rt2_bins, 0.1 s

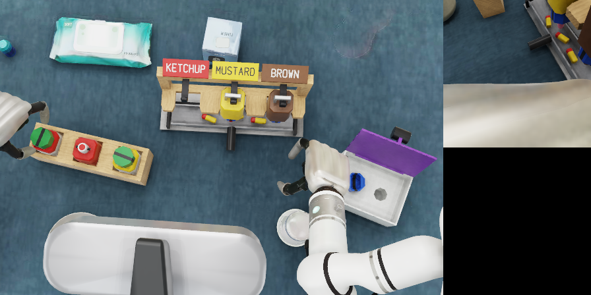R 356 -96 102, 9 71 -70, 92 -32 -22, 52, tips -20 89 128, -34 137 146, -32 81 87, -42 81 67, -56 83 55. L 392 372 143, -12 -38 -92, 95 -32 0, 47, tips -3 90 126, 12 135 147, 18 80 84, 35 78 77, 50 82 63. Camera 205 21 1124, 18 1 -98, 5 -100 0

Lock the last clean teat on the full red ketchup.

0 128 117 127 121 128 116 139 128 128 128 128 128 128 128 128 128 128 128 128 128 128 128 128 128 128 128 128 128 122 128 128 128 128 128 128 128 128 128 128 128 128 128 128 128
